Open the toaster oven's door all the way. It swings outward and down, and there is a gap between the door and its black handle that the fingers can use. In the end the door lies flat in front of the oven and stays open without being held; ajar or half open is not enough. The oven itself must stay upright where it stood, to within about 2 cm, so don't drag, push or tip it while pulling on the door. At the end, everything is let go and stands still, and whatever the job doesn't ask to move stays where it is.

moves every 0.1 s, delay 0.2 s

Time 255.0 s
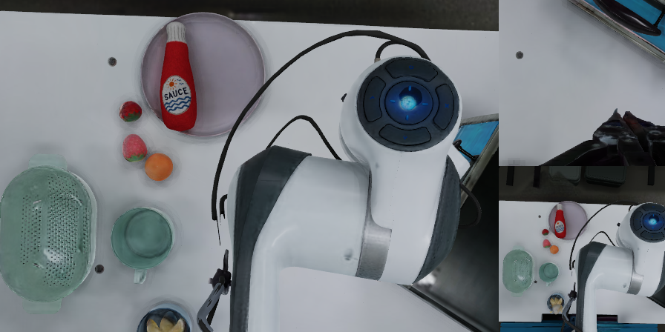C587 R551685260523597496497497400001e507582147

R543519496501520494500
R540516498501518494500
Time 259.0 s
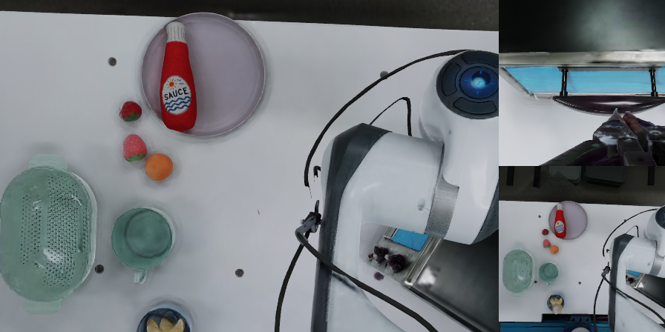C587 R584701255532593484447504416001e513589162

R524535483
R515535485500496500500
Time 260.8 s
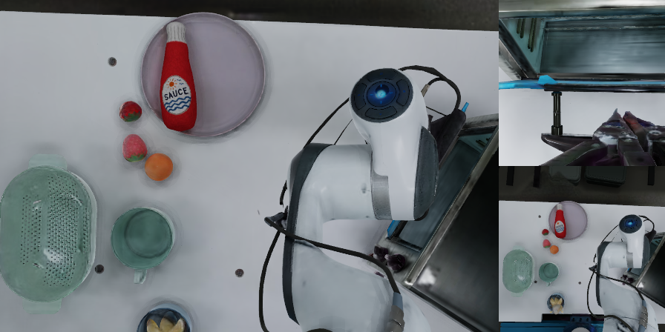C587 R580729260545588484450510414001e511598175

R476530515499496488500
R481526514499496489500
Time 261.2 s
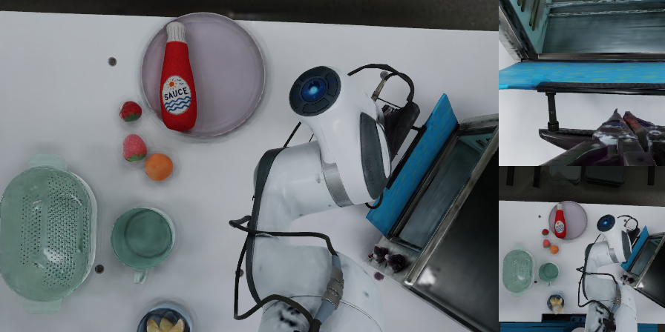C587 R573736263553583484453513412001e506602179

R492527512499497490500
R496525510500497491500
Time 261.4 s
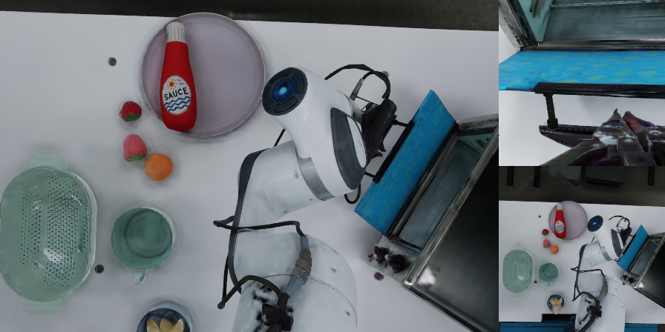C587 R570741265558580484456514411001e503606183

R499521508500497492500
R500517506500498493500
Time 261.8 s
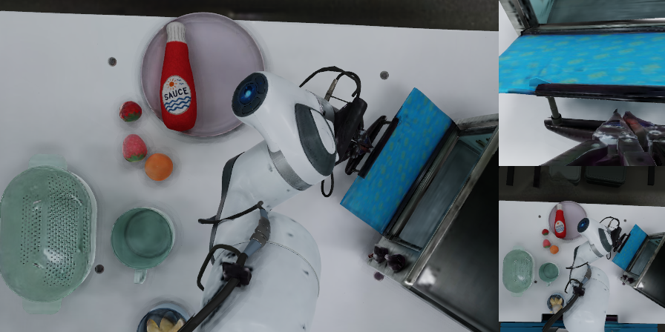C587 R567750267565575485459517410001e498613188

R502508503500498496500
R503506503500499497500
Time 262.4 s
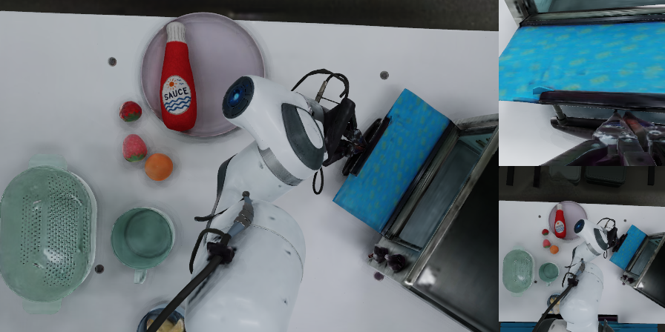C587 R567755267568572485461517410001e496618192

R502500502e489503501
R501498501
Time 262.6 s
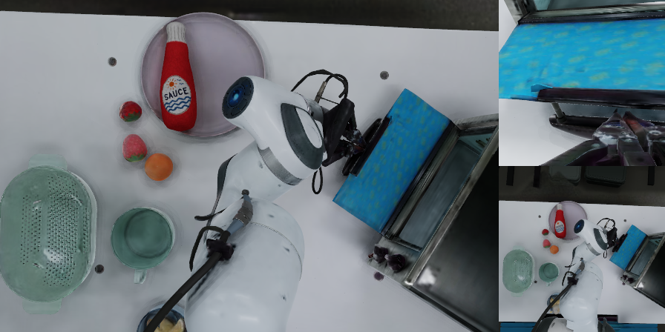C587 R567757268568572485461518410001e496619192

R499498500
R499498499
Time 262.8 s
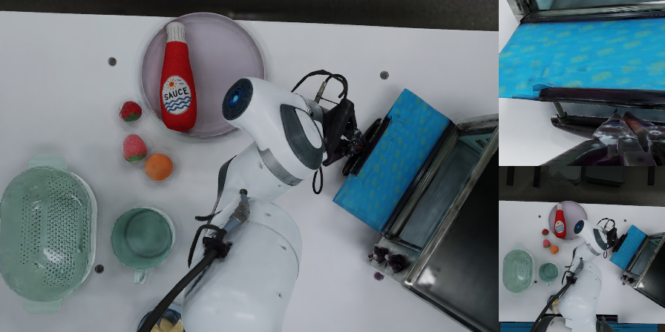C587 R568757268569571485462518409001e495620192

R499499499
hold
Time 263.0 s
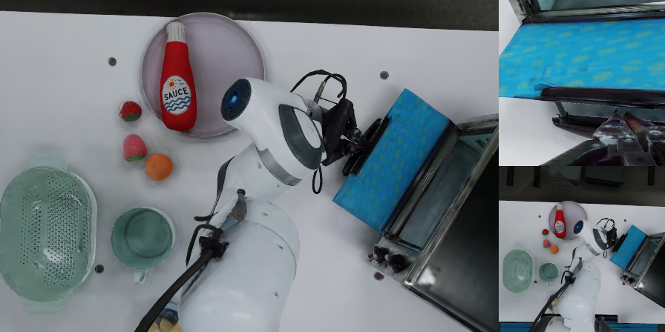C587 R568757268569571486463518409001e495620192

hold
R499499499
hold
R499499498
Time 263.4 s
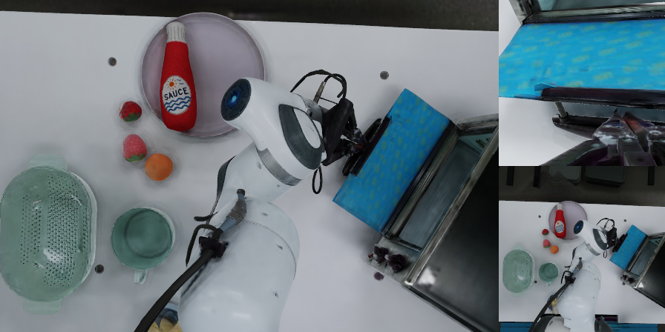C587 R568757268569571486463519409001e495620192

R498500497
R497502495
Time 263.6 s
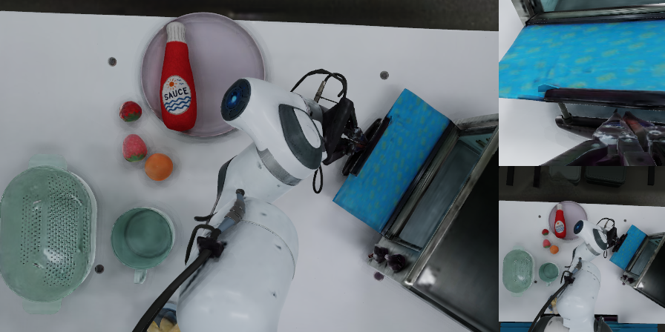C587 R568756269570570487463519409001e494620192

R497502495
R497503495
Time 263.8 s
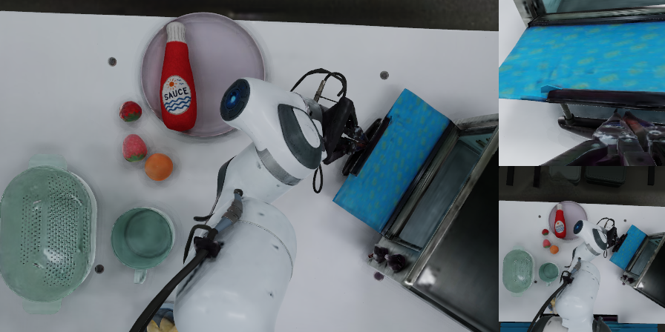C587 R568756269570570487464520409001e494620192

R497502495
R497502495
R497502495
R497502495
R497502495
R498502495
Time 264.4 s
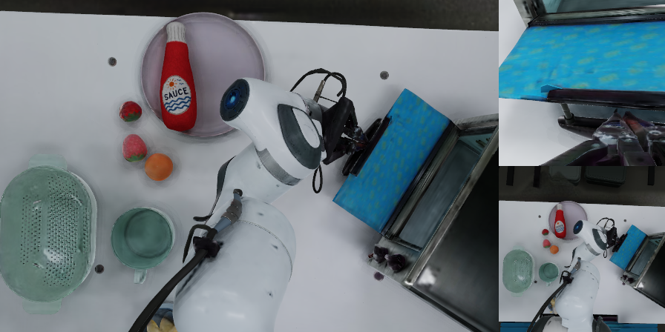C587 R568756269570570487463520409001e494620192

R498501496
R499501496
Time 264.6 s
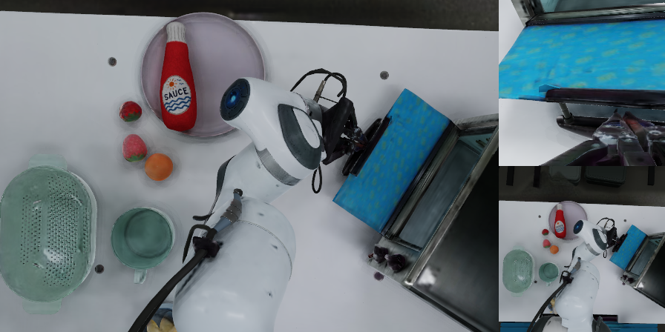C587 R568756269570571486462520410001e493620192

R499501496
R499500496
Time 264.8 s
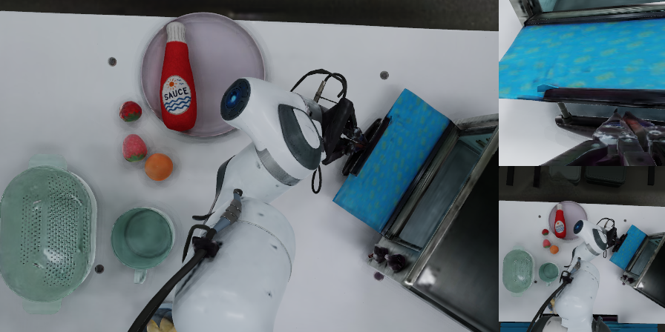C587 R568756269569571486462520410001e493620192

R489490503
R479480510
R469463517
R464446520499500502500
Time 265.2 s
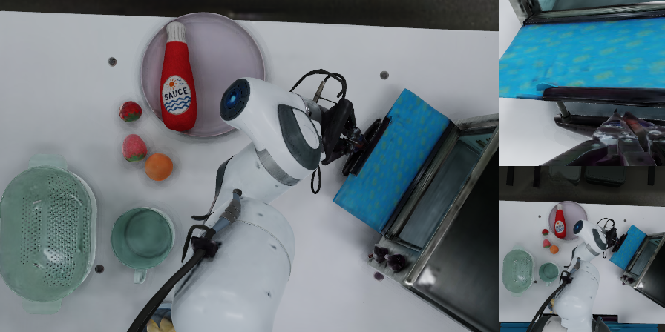C587 R567756269569571486462520410001e493620192

R466432518498500503540
R470425514498500505540
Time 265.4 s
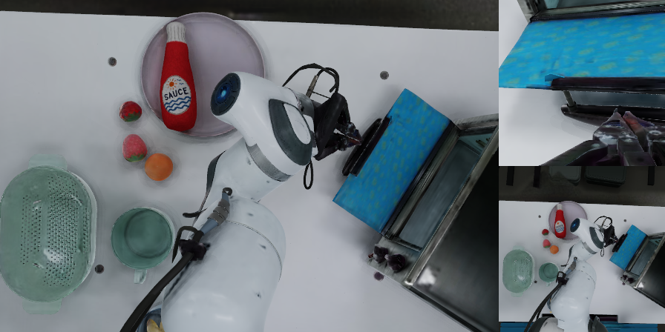C587 R561751273570571487462522410001e491619191

R482443506497500505540
R491464499497500504540
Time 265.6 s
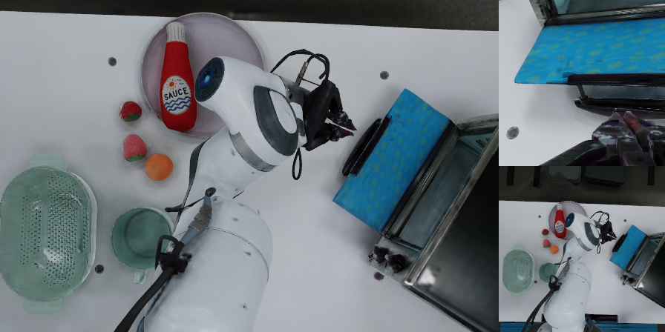C587 R557744276569571487461522410008e489616190

R497484495497500503540
R499496493497499502540
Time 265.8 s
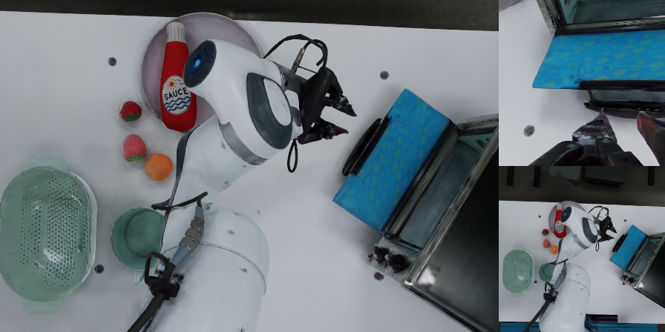C587 R554734278568572487461522411039e490612187

R499499493496499502534
R499499493496499502522
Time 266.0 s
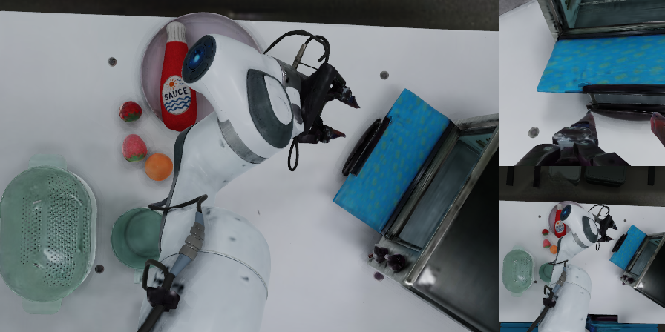C587 R554733278568572487460522411062e490611186

R499498494497499502510
R499498494497499502500
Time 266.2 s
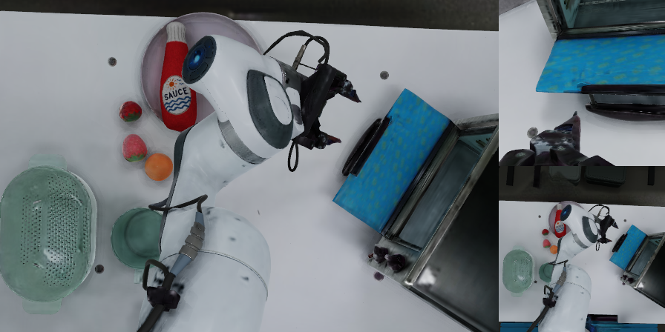C587 R554733278568572487460521411079e490611186

R499498494497499502500
R499498494497499502500
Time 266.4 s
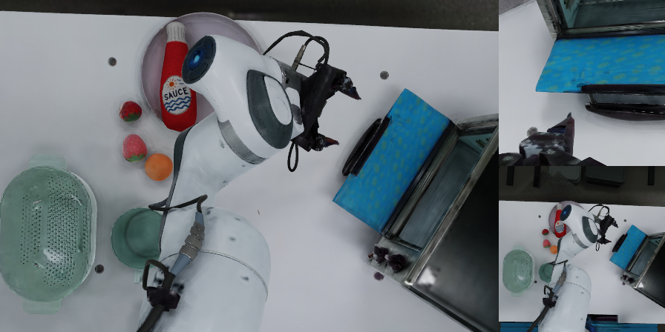C587 R554733278568572487460521411084e490611186

R499498494497499502500
R500498495497499502500
R500497496
R500495498
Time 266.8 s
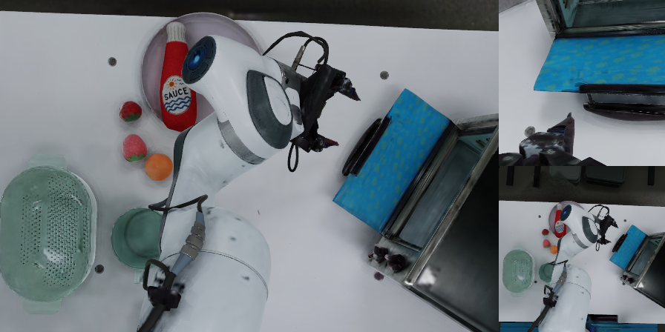C587 R554734277567573486461519410084e490611186

R499494499
R498494499
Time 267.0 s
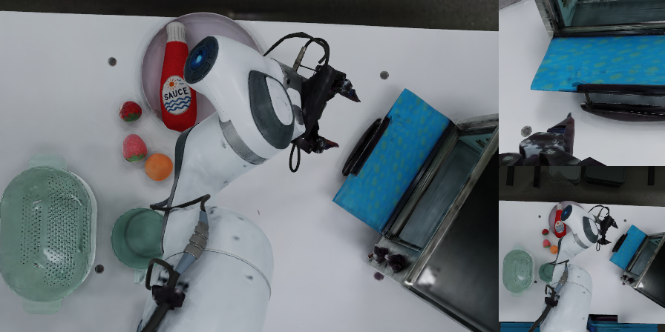C587 R554734277567573486461518410084e491611186

R498494499
R499494499
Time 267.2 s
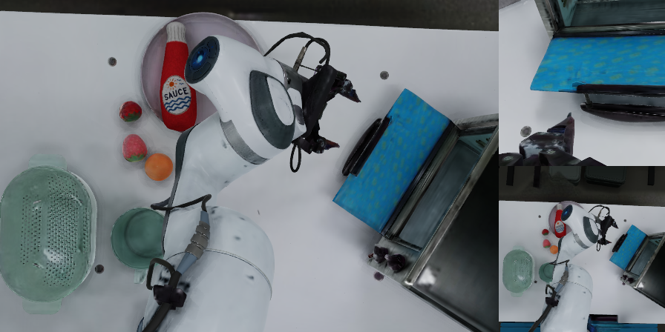C587 R554734277567573486461518410084e491611186

R499494499
R499494499
R499495499
R499496499
hold
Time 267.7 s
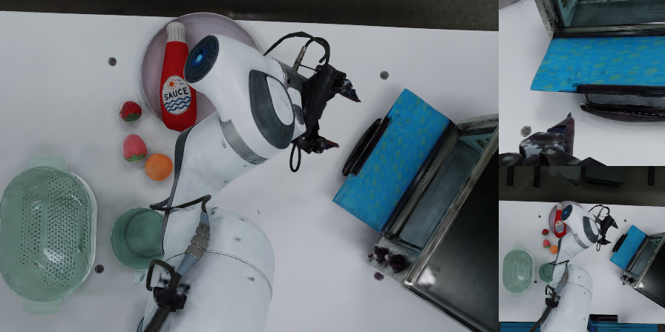C587 R554733277567573486461518410084e491611186

hold
R500502498
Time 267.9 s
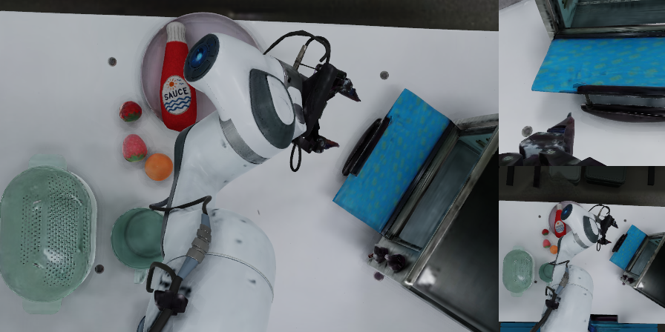C587 R554732277567573486461518410084e491610186

R500502498
R501502499
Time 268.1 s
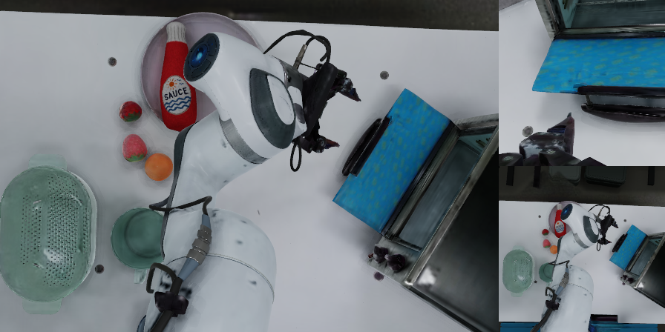C587 R554732277567573486461518410084e491610185

hold
hold
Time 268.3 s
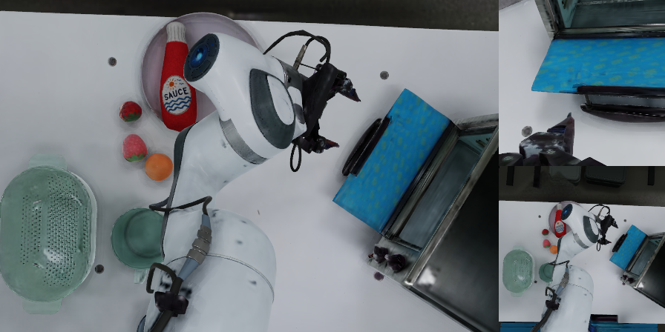C587 R554732277567573486461518410084e491610185

hold
hold
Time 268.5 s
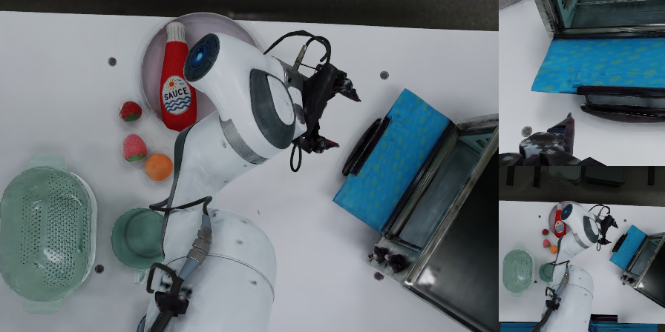C587 R554732277567573486461518410084e491610185

hold
hold
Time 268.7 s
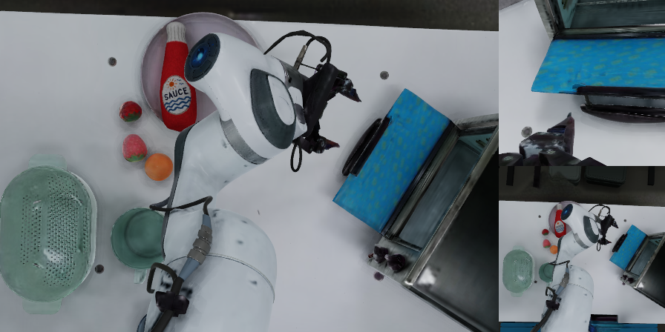C587 R554732277567573486461518410084e491610185

hold
hold
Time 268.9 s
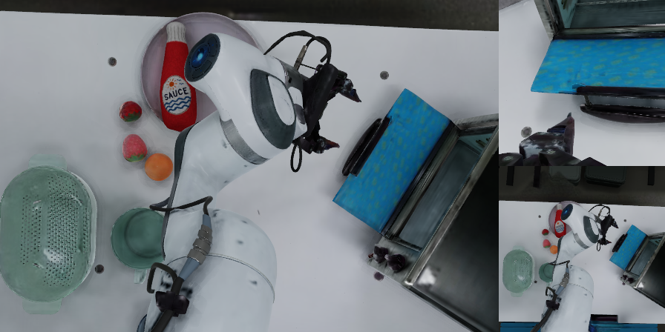C587 R554733277567573486461518410084e491610185

hold
hold
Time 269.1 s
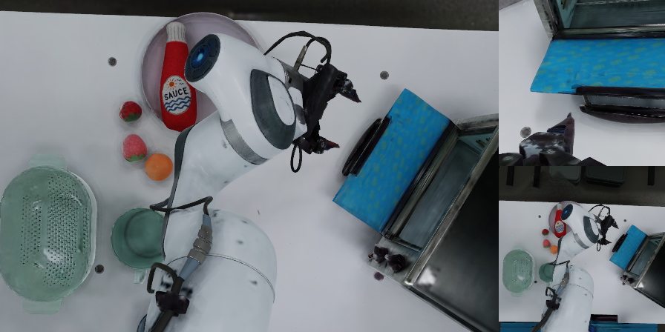C587 R554733277567573485461518410084e491610185

done
